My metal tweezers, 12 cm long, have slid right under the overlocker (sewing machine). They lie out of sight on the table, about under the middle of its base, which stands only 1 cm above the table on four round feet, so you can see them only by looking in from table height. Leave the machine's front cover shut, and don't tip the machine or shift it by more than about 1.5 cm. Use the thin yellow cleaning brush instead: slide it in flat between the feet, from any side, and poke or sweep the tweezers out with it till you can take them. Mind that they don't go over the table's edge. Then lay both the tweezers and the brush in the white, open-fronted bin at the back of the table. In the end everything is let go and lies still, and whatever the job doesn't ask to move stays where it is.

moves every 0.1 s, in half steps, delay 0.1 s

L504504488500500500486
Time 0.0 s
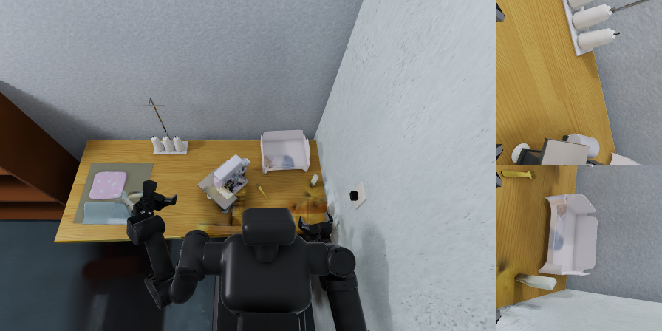C562 R566804350486529595599498516107e580758217 L399804374529560575593501464107e423794264

L505508478500500500486
L506510472500500500489
L506510472
L508510471
L508510471e505486460
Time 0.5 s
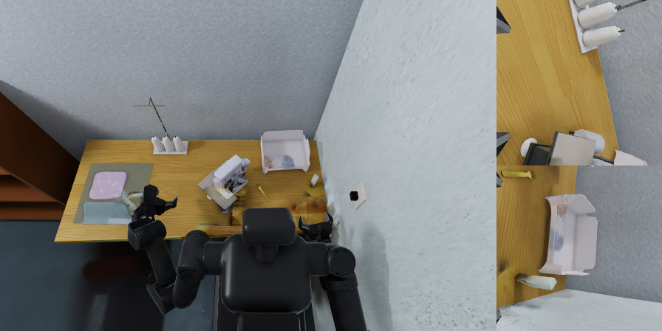C562 R566804350486529595599498516107e580758217 L400806368529560575593501464093e427794259

L506510471e501484458
L501510474
L503508476500502500486
L505508476502502500486
L506512472500500498490
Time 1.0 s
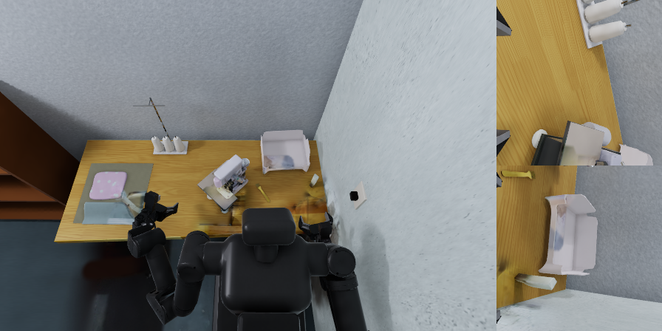C562 R566804350486529595599498516107e580758217 L402809362530559575593501463086e429791251

L508512471e501478458
L508510471e496472455
L504512468
L506510471
L505508478
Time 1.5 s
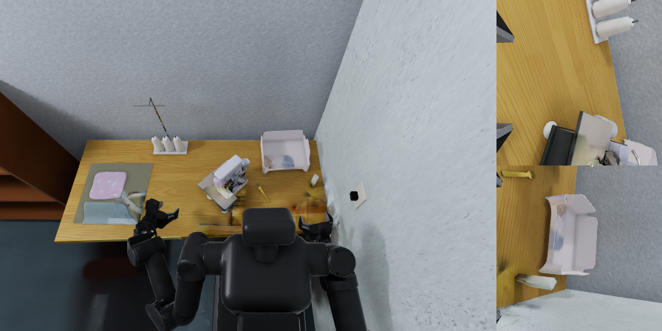C562 R566804350486529595599498516107e580758217 L403811355530559575593500463080e431787243

L505508476500502500486e494474465
L505508474502502500486e491466459
L502514468498500502490
L504514468
L506510471
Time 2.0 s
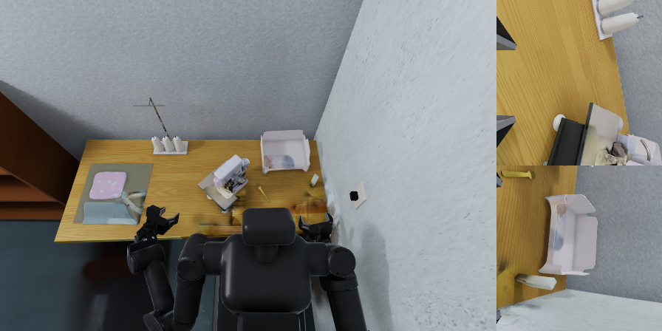C562 R566804350486529595599498516107e580758217 L405814349530559575593500462066e432782236

L506512471e495464463
L506512472500502500500e487456460
L506514472
L507512475498500498485
L507512475500500498485e496464471
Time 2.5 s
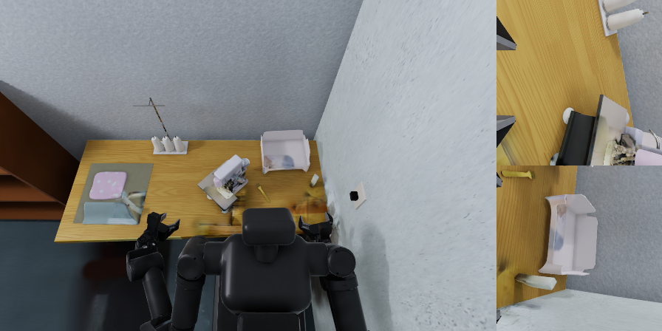C562 R566804350486529595599498516107e580758217 L406816343531559575592501462064e433775229

L508512471500500498490e488454468
L506516467
L508516469
L508514471e493462477
L508514471e483452476
